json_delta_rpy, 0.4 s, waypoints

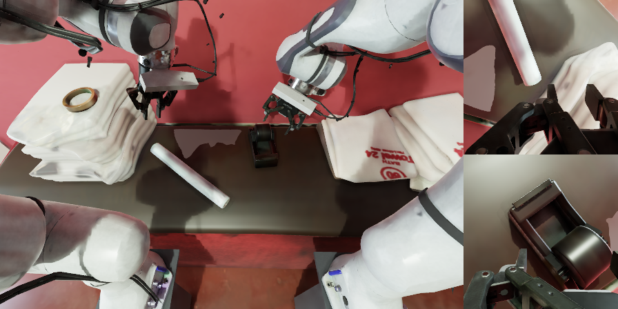R 479 -109 147, -15 36 -92, 50 83 25, 88. L 391 288 288, -10 30 -95, -55 78 30, 36. Camera -117 28 728, 63 3 -78, 2 -100 -2

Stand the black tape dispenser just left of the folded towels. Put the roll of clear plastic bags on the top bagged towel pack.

{"right": {"position": {"x": -19.9, "y": -6.4, "z": 8.0}, "rotation": {"roll": -7.3, "pitch": -7.0, "yaw": 10.6}}, "left": {"position": {"x": -29.2, "y": -40.6, "z": -40.0}, "rotation": {"roll": -10.1, "pitch": -4.5, "yaw": 10.4}}}
